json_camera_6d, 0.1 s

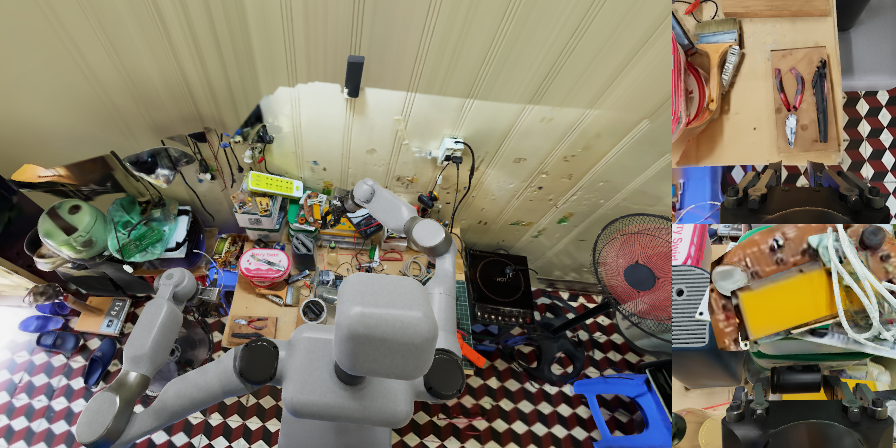R -52 -5 1478, -55 37 75, 6 -88 48, 52. L -406 315 1256, 15 49 86, -11 87 -48, 26. Camera 1416, 2 -47 -88
{"right": {"position": [-0.052, -0.005, 1.478], "rotation": [-0.832, -0.309, -0.460, 0.061, -0.876, 0.479], "gripper": 0.052}, "left": {"position": [-0.406, 0.315, 1.256], "rotation": [0.982, 0.027, -0.186, -0.114, 0.872, -0.475], "gripper": 0.026}}

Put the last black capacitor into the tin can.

{"right": {"position": [-0.043, -0.013, 1.465], "rotation": [-0.832, -0.310, -0.460, 0.062, -0.876, 0.478], "gripper": 0.011}, "left": {"position": [-0.406, 0.315, 1.256], "rotation": [0.983, 0.027, -0.184, -0.113, 0.872, -0.476], "gripper": 0.027}}
